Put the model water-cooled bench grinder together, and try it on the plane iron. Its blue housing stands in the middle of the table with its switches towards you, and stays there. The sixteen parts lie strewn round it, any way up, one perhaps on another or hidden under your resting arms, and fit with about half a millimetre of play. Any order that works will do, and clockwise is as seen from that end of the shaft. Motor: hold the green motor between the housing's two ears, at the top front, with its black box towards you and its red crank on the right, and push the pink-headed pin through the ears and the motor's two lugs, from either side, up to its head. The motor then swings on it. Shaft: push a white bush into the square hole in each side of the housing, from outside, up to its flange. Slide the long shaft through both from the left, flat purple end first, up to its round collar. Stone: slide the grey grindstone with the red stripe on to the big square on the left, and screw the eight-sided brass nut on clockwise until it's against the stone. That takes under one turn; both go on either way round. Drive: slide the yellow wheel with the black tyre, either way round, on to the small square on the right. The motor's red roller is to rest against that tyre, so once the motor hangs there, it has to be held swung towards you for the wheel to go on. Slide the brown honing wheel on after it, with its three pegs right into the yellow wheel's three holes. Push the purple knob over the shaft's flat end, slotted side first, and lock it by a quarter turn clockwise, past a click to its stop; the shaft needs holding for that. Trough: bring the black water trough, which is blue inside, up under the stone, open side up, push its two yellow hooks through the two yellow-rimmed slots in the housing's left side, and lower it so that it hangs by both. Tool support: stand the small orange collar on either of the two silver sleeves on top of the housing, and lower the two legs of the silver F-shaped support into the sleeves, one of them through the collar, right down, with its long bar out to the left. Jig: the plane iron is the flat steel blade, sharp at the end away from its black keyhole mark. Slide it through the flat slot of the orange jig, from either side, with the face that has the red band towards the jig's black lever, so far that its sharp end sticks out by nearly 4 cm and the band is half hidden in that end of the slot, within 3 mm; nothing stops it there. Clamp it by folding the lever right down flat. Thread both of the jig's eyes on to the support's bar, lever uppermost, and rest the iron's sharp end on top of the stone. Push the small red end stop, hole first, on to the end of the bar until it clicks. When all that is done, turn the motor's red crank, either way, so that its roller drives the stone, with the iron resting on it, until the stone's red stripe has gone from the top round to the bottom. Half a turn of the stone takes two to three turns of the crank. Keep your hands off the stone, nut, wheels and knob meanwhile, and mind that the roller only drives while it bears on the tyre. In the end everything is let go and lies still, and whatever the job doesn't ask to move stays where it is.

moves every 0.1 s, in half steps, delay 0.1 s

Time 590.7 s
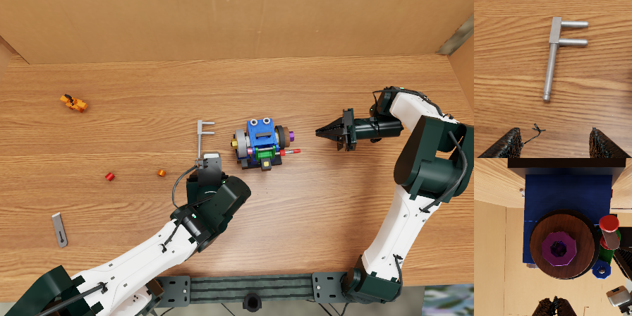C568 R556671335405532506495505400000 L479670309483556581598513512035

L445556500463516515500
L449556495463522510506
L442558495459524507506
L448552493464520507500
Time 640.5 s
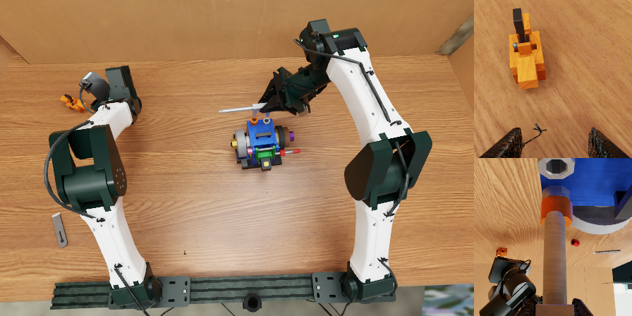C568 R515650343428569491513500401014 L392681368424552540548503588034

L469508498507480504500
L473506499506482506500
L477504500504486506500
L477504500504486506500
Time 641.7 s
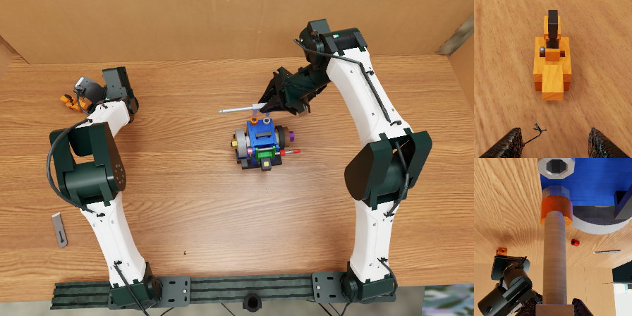C568 R515650343428569491513501401014 L386684366420551532536498593034

L493496502
L495496502
L497498503
L499498502
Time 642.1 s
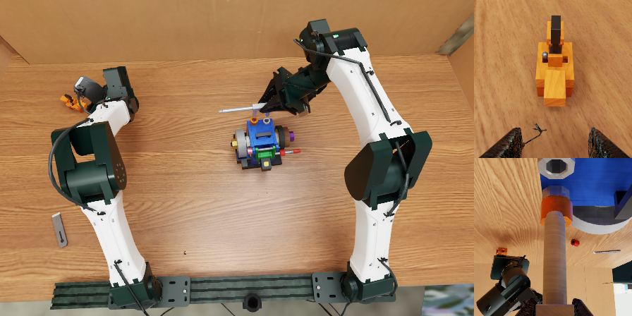C568 R515650343428569491513501401014 L385684367418549530534499594034

hold
hold
R504504501499502502490
R508506503
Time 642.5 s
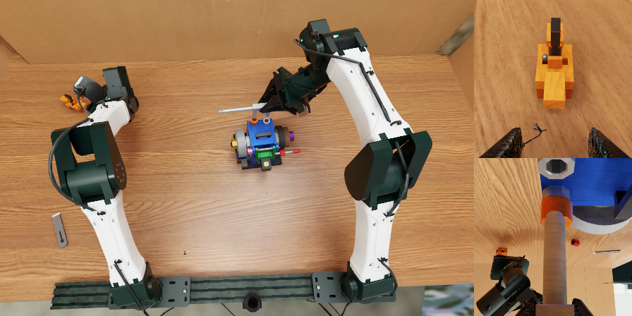C568 R515650343428569491513501401014 L385684367418548530534499594034

R509508503498502506490
R508508503498502506490
R506508502498502506490
R508504503
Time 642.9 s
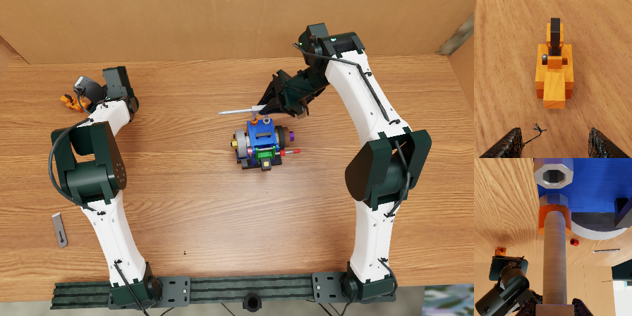C568 R515652342427568490513500401014 L385684367418548530534499594034

R509500503
R509502503
R511504504
R511506506
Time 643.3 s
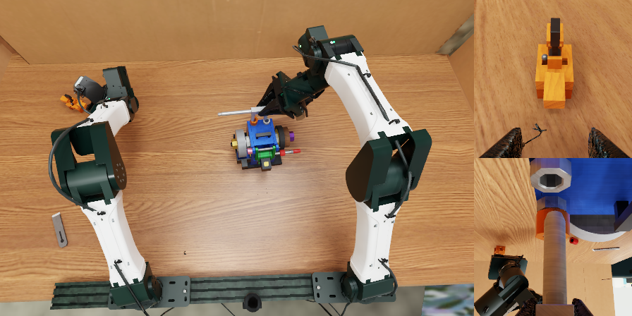C568 R515652342426566490513500401014 L385684367418548530534499594034

R511508506
R513510506
R513510505
R513510505
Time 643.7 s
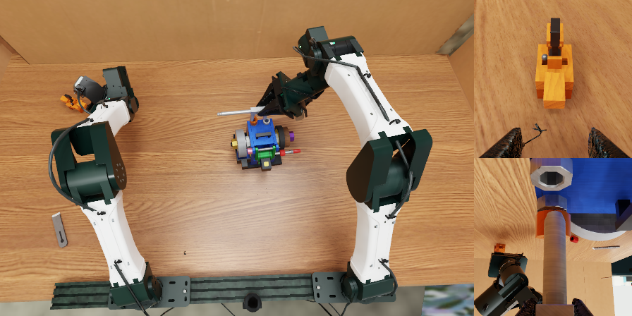C568 R514652342425566490513500401014 L385684367418548530534499594034

R514510507
R514510507
R514510507
R513510506
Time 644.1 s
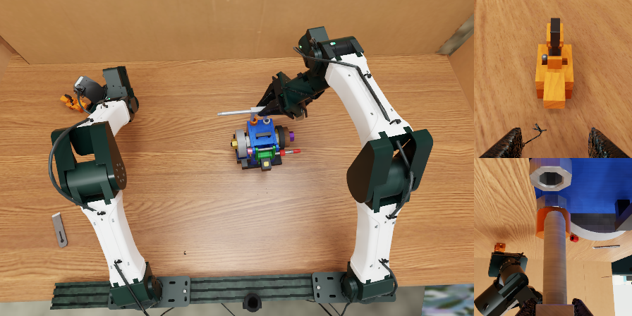C568 R515652342425565490513500401014 L385684367418548530534499594034

R509510505
R506510502
R502508501
R502508501
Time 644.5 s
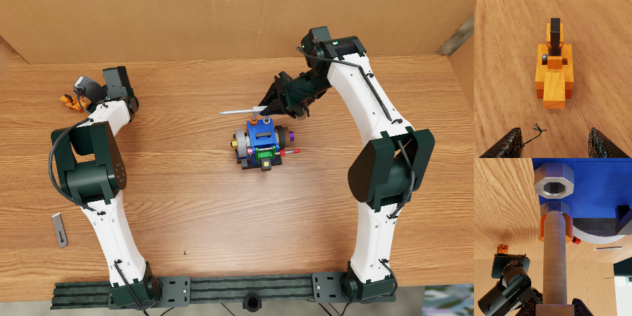C568 R516653342425566491512500401014 L385684367418548530534499594034

R501506503
R500504500
R500504500
R500504500
R500504500
hold
R500504500
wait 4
R496506499
R494510498500498500490
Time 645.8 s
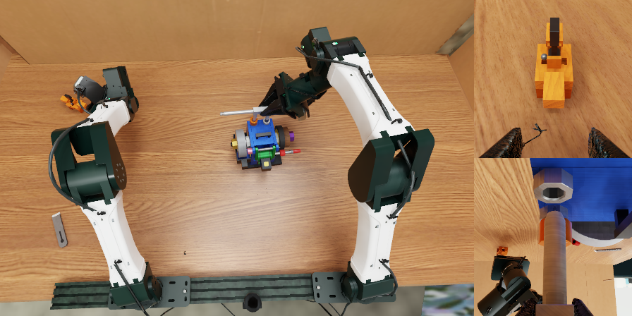C568 R516653342426566491512500401014 L385684367418549530534499594034

R495510496
R492508497
R494510498
R493510496
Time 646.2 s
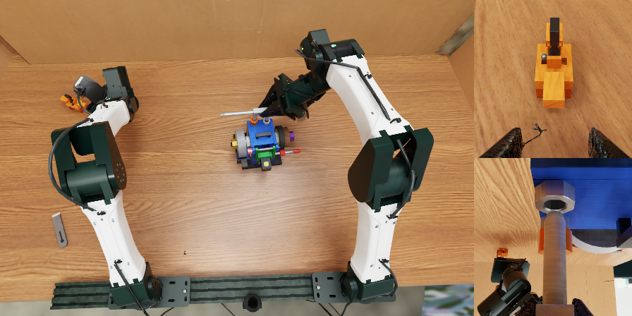C568 R516655343426566491512500401014 L385684367418549530534499594034

R493510496
R493508496
R493506496
R493508496
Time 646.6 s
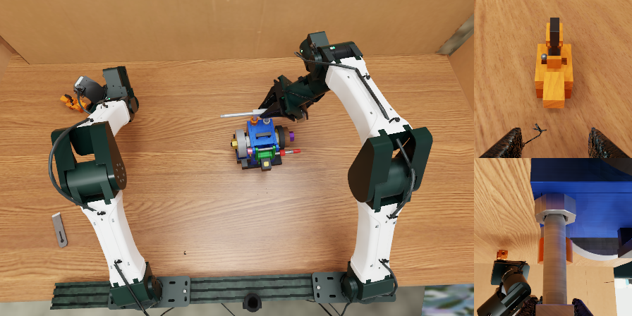C568 R516657343426566491512500401014 L385684367418549530534499594034

R493504496
R493500496
R493498496
R493498496
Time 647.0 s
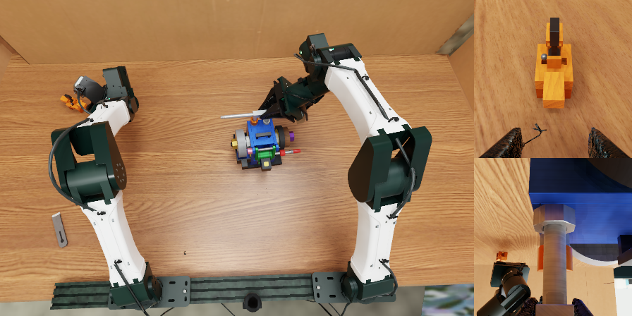C568 R516658343426566491512500401014 L385684367418549530534499594034

R493498496
R493498496
R493498496
R496496499
R498496499
R498496499
R498496499
R498496499
R498496499
R498496499
R498496499
R498496499
R498496499
R501502503503500499509
R503506503
R504512501500502500500
R506516502
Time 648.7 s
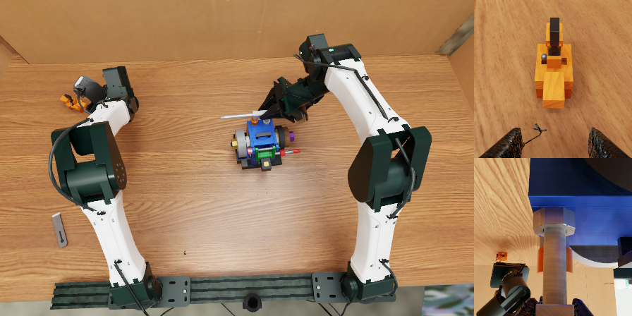C568 R516658343426566491512500401014 L385684367418549530534499594034

R506520500
R506518500
R506516500
R506516500
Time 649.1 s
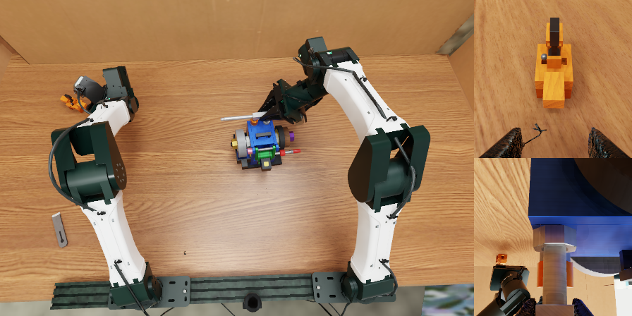C568 R516660343426566491512500401014 L385684367418549530534499594034

R506518500
R506520500
R506520500
R506518500
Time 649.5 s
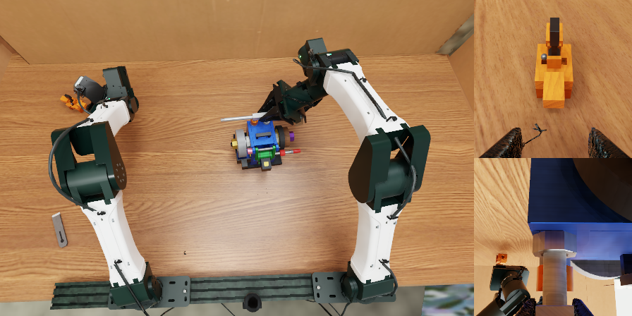C568 R516661343425566491513501401014 L385684367418549530534499594034

R506514500
R506512500
R506512500
R506510500
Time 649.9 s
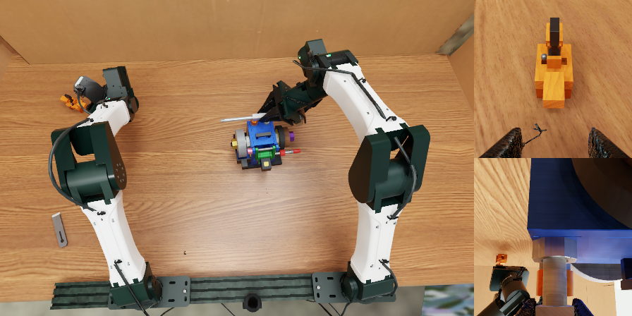C568 R516662343425566491513501401014 L385684367418549530534499594034

R506510500
R504508499
R503506499
R503506499
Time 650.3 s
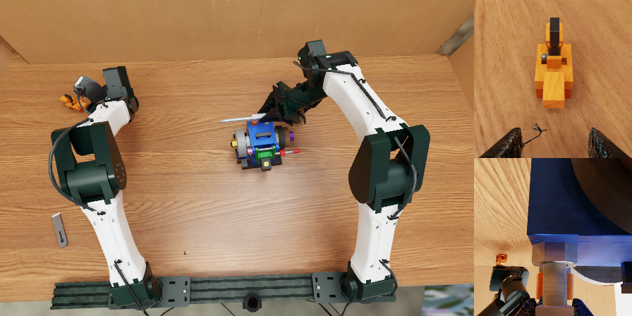C568 R516662342425566491513501401014 L385684367418549530534499594034

R503506499
R503506499
R503506499
R503504499
R503504499
R503504499
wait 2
R500502500498500499514
R500502500498500499513
R497500501499500502507
R497498503
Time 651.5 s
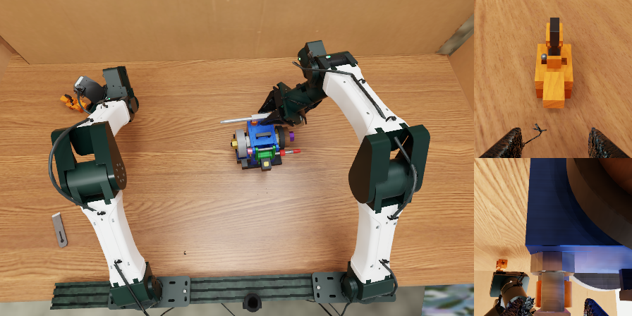C568 R517663342427568492512501401027 L385684367418549530534499594034

R497496501
R496496501
R506484502
R516474503502498505500
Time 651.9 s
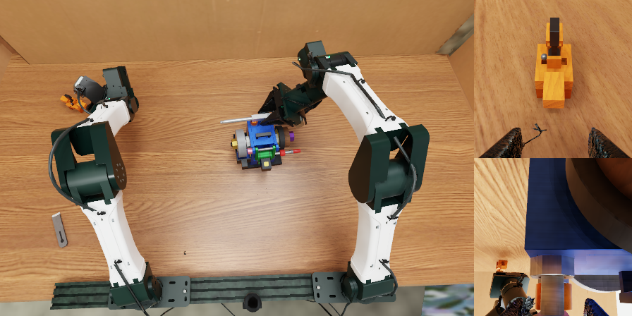C568 R517663342427568491512500401027 L385684367418549530534499594034

R529460508505498504500
R540448518511498506500
R549440519511500506500
R549440519511500506500
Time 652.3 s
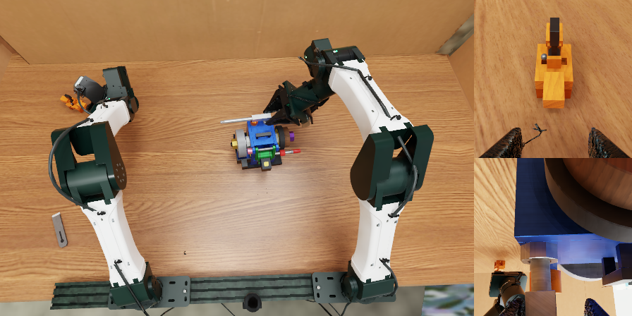C568 R521660341427567489512496401027 L385684367418549530534499594034

R530456517513498505500
R511472517513496505500
R501484509511496506500
R499486508509496505500
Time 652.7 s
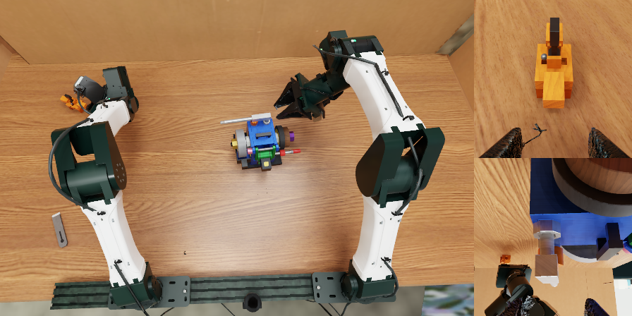C568 R526655343427567490511498401027 L385684367418549530534499594034

R497486508507498504500
R499484508507498504500
R500486506507498504500
R501490504
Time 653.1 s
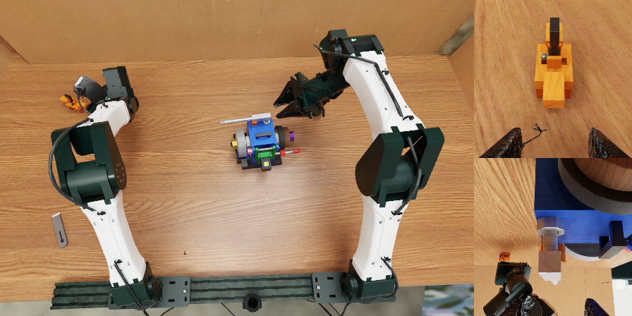C568 R526654343426567491512500401027 L385684367418549530534499594034

R501494503
R499496502
R499496502
hold
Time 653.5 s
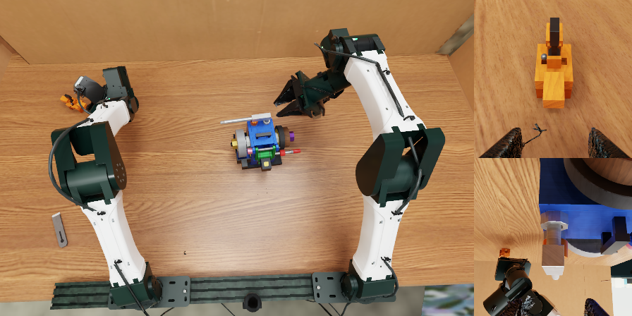C568 R526654344425566491513501401027 L385684367418549530534499594034

hold
hold
hold
L495498490496502499505
L489496477491502497505
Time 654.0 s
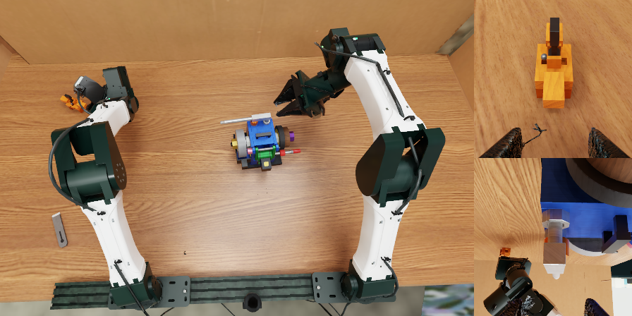C568 R526653344425566492513502401027 L385684367418549530534499594035

L478486452483504494500
L468468434479506495500
L469454443482506496500
L473448444483508494500
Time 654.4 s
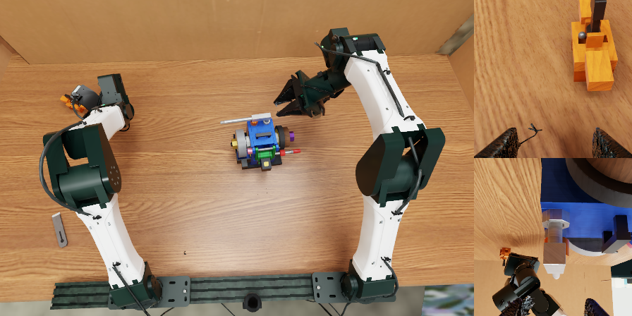C568 R526653344425566492513502401027 L382687358420555525535509593038

L480458436479510493500
L482466424476512490500
L484468442484510492500
L484472442482510492500
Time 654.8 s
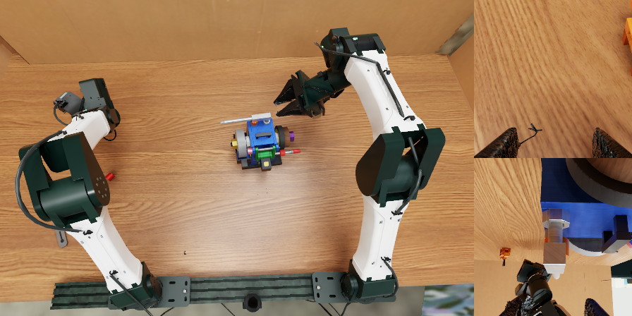C568 R526653344425566492513502401027 L379683348423560521538518591038

L487478434479512488500
L484482423475514487500
L476482422475514485500
L475486424474516483500
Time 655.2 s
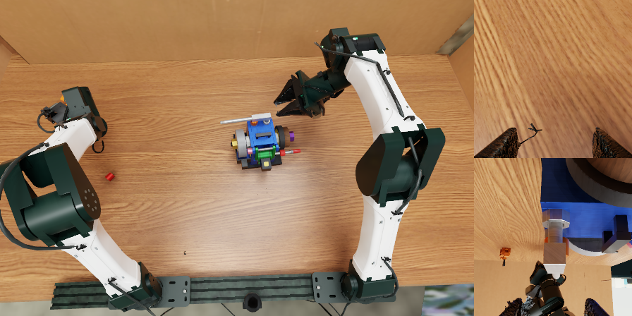C568 R526653344425566492513502401027 L375682334428568514543527586038

L479492438476516483500
L481498438477518480500
L480500434474520476500
L483498444480518478500
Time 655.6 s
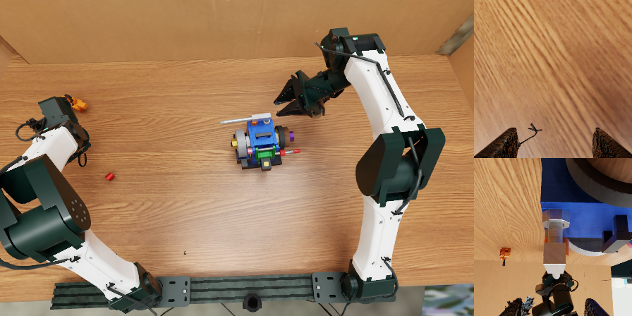C568 R526653344425566492513502401027 L371684322437577507551535579038

L483494444483520477500
L490496437482522473500
L492494442485520476500
L495492439488522475505
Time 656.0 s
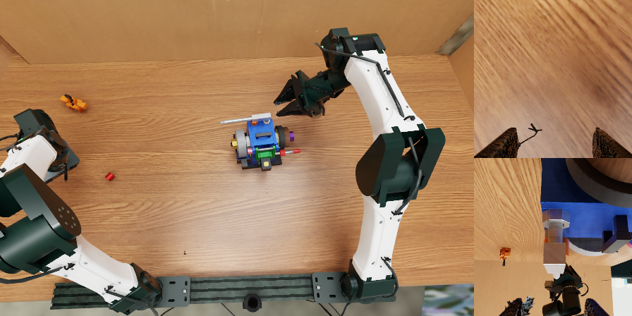C568 R526653344425566492513502401027 L368686310448586500561537570038

L501494435489524471505
L503492442492522474500
L506490441495522473500
L514490435495524466500
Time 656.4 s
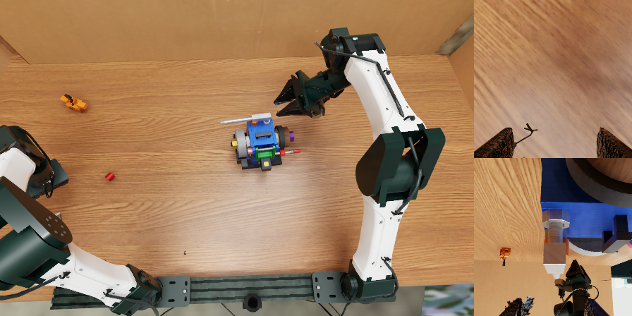C568 R526653344425566492513502401027 L366687298461592496571533563042

L513488443497522472500
L516484446502522471500
L523482453506522470500
L523482453506520470500
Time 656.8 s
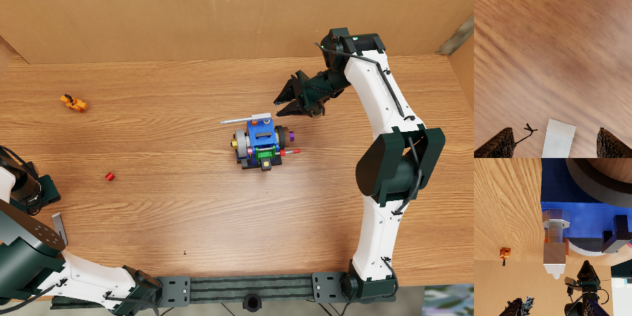C568 R526653344425566492513502401027 L368687287477597493580523556042

L516484472509516480500
L517484481510516484500
L518482483510514484500
L520482479509512486500
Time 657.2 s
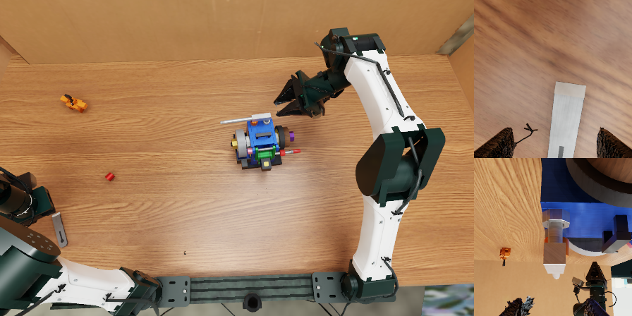C568 R526653344425566492513502401027 L369687281487599495585514552042

L514482484508510488500
L515482486510510491500
L512484489510508491500
L512482489510506491500
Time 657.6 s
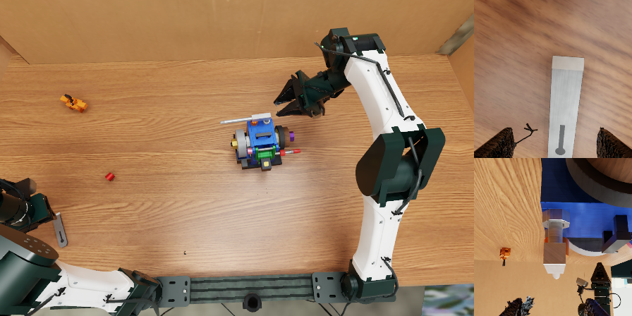C568 R526653344425566492513502401027 L371686276494600497587506548042

L514484490508506490500
L511482491509506492500
L507482498508506496500
L506482502507504498500
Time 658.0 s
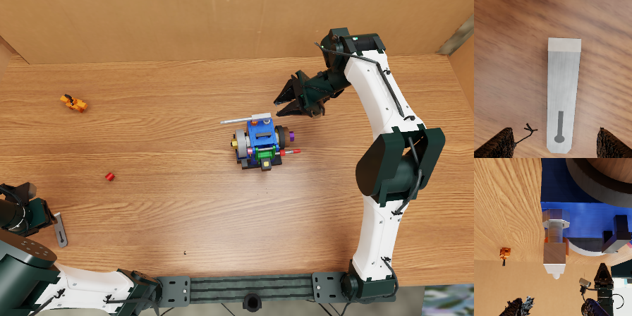C568 R526653344425566492513502401027 L373686274499600498589502546042

L507484504507502498500
L505484504506502500500
L505484504506502500500
L505484504506500500500
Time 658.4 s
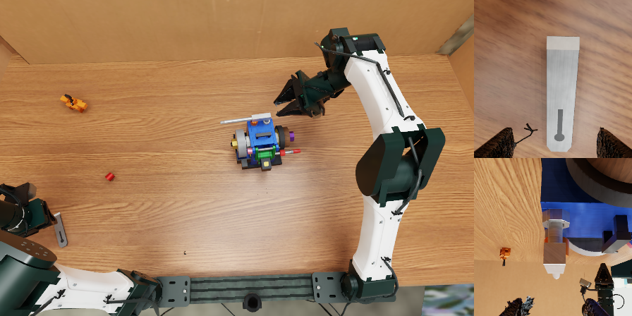C568 R526653344425566492513502401027 L373686274500600498589501546042

L506488502
L504494501
hold
hold
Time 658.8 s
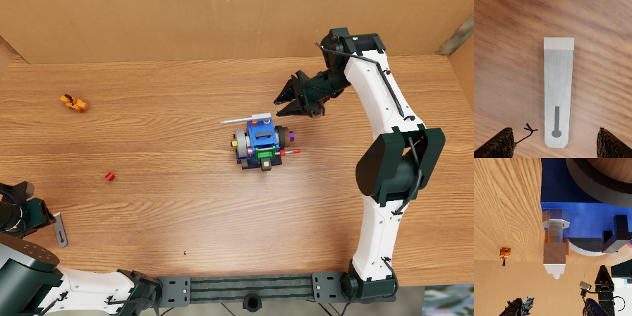C568 R526653344425566492513502401027 L373683274499600501589500545042

hold
hold
L501516498498500499500
L501532498
L503544499497502497500
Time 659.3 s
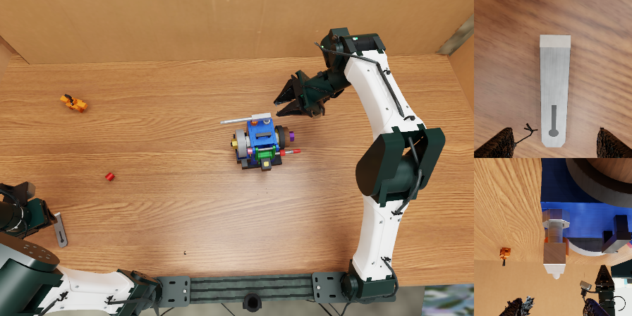C568 R526653344425566492513502401027 L374684274500600501589499545042

L499550502
L499544502
L502546501496502494500
L500544500495502496500
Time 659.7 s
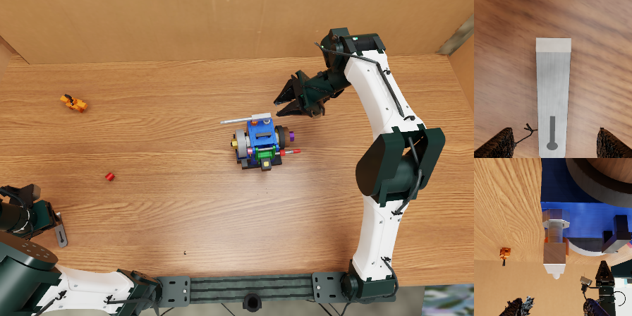C568 R526653344425566492513502401027 L374688274500600501589500545042

L500544500
L502538501
L500536500
L498536499
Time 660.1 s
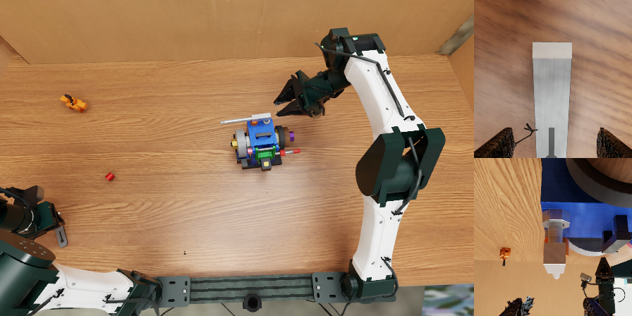C568 R526653344425566492513502401027 L374692274500600501589499545042

L501538498
L501540496495500496500
L499536496
L499532496
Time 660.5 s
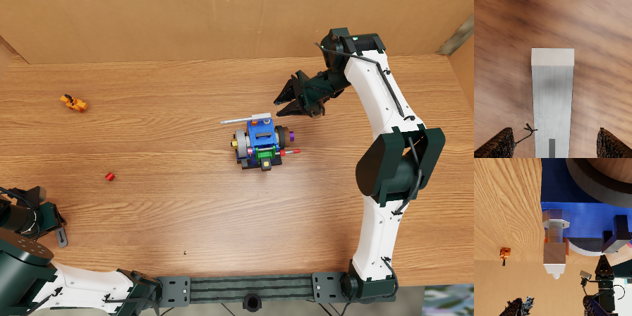C568 R526653344425566492513502401027 L374694274500600501589499545042

L499526497
L499524497
L499524497
L499522497
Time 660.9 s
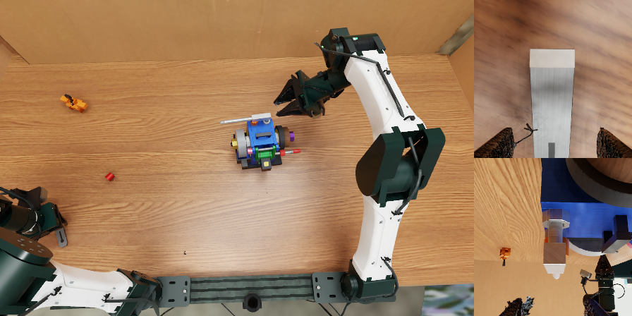C568 R526653344425566492513502401027 L374695274501600501589499545042

L499518496
L499508497
L496504499
hold
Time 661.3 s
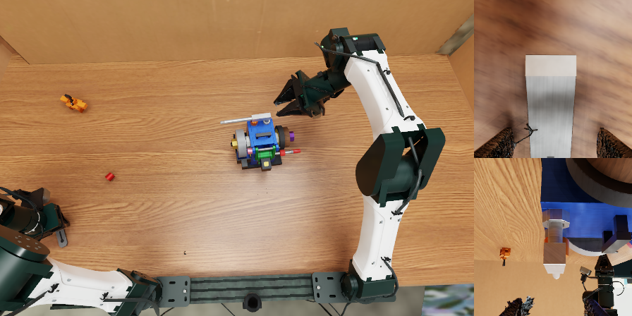C568 R526653344425566492513502401027 L375697274502600500589498545042

hold
L498502499500500500460
L498502499500500500460
L502500501501500498479
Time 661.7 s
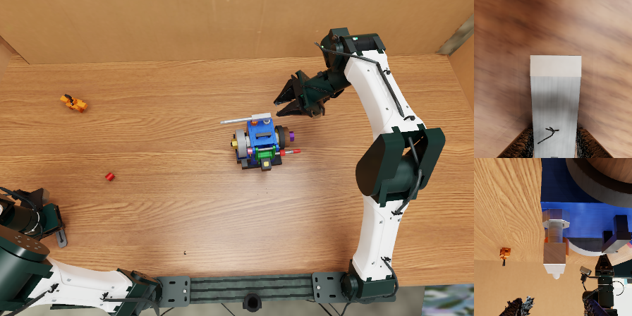C568 R526653344425566492513502401027 L374697274501600499589500545021

L502500501501500498479
L502500501500500500479
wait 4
R499494496502498501500 L502494501
R498490493506496502500 L502488501
R493476483513488505506 L503472510502502501490
R488460473521482507506 L502456518503506503490
R486442459532474513506 L505442540507514511490
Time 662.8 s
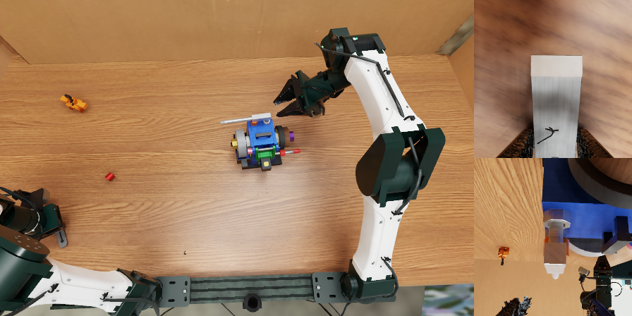C568 R526653344425566492515504401031 L375697273502600498589499545022

R484426448537470515500 L500432561512522521490
R483424445540468518505 L502430585518530527490
R483430445538470519500 L509434592520532528490
R484448454530474517500 L509448577517528525490
